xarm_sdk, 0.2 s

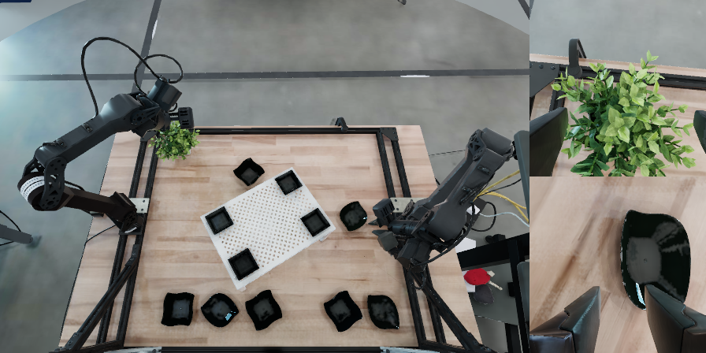R -29 -329 68, 30 43 -85, 76 44 48, 27. L 276 319 210, 57 6 -82, 9 -100 0, 79. Camera -256 12 930, 43 0 -91, 0 -100 -1
right.set_servo_cartesian([-28.5, -329.0, 68.3, 150.5, -11.2, 126.4])
right.set_gripper_position(290)
left.set_servo_cartesian([276.0, 318.6, 210.3, -179.9, -34.9, 5.3])
left.set_gripper_position(842)

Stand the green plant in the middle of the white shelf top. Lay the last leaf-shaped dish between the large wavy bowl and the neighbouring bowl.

right.set_servo_cartesian([-26.8, -326.4, 65.9, 150.4, -11.2, 126.2])
right.set_gripper_position(302)
left.set_servo_cartesian([275.9, 318.6, 205.2, -179.9, -34.9, 5.4])
left.set_gripper_position(850)
